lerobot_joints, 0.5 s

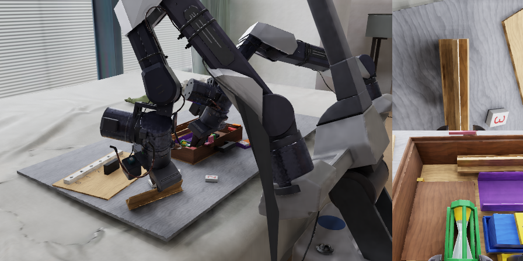R joints 62 153 -124 27 -48 49, 315 106 50, 50 -1 -87, -5 -100 -2, 30. L joints 31 108 -16 -34 -43 -46, 235 377 64, 35 -36 -87, 86 -25 45, 20. Camera -256 941 436, 54 -78 -32, -82 -57 0
{"right_j1.pos": 62.0, "right_j2.pos": 153.0, "right_j3.pos": -123.8, "right_j4.pos": 27.2, "right_j5.pos": -47.9, "right_j6.pos": 48.7, "right_grip.pos": 32, "left_j1.pos": 31.3, "left_j2.pos": 107.8, "left_j3.pos": -15.9, "left_j4.pos": -34.4, "left_j5.pos": -42.7, "left_j6.pos": -45.9, "left_grip.pos": 21}

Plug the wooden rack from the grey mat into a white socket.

{"right_j1.pos": 66.0, "right_j2.pos": 148.4, "right_j3.pos": -127.3, "right_j4.pos": 41.7, "right_j5.pos": -52.8, "right_j6.pos": 58.1, "right_grip.pos": 44, "left_j1.pos": 29.7, "left_j2.pos": 112.4, "left_j3.pos": -15.9, "left_j4.pos": -39.6, "left_j5.pos": -42.2, "left_j6.pos": -47.3, "left_grip.pos": 0}
